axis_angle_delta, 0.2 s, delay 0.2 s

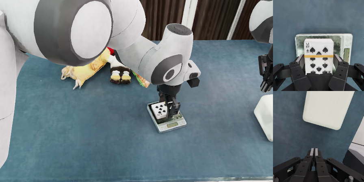R 427 -402 205, 0 0 -100, -95 -32 0, 1. L 483 -123 36, 1 1 -100, -95 -31 -1, 61. Camera -108 5 735, 69 -2 -72, -1 -100 2

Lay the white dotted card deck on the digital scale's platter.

right position: 0.0 0.0 0.0; rotation: -0.89 -0.33 -0.31 0.1; gripper: 0.0
left position: 0.0 0.0 2.1; rotation: -0.62 0.69 0.37 0.4; gripper: 8.5
